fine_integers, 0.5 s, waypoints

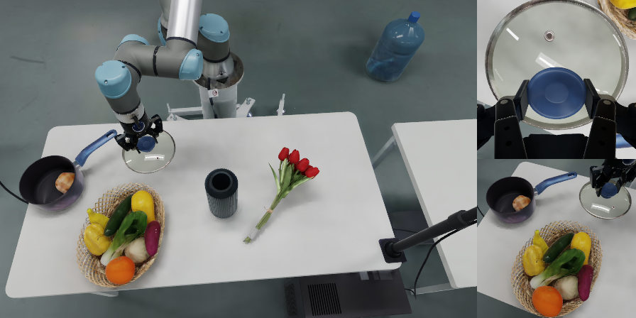R 524 17 149, 0 0 -100, 86 -51 0, 59. Camera 855 470 960, -44 -18 -88, -40 91 1
52351,1656,14945,27279,15576,-50,5911

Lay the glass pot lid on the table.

41778,5009,11614,27282,15579,-75,1876
